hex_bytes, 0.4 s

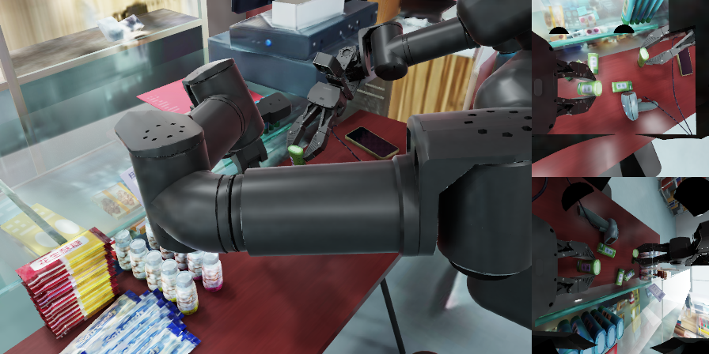R 78 614 985, -48 68 -56, -76 0 65, 40. L -17 602 798, 17 96 24, 49 12 -86, 39. Camera 694, 0 57 82, 100 0 0

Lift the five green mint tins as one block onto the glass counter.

86E825903815B8D7ECBA188D737838857A636EFBD0
